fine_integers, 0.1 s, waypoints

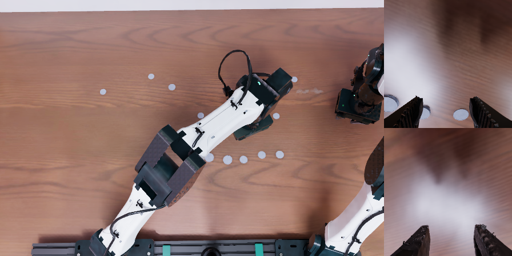R 358 -370 55, -2 0 -100, -31 -95 0, 38. L 322 -92 62, 4 -3 -100, 39 -92 4, 33. Camera 30 25 906, 33 4 -94, 0 -100 -4
35765,-36961,5504,-31003,4972,339,3798,32224,-9192,6207,30438,6162,528,3308

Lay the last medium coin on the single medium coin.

35724,-36866,5594,-31006,4936,366,3850,39822,17,7200,31115,1548,1048,3972
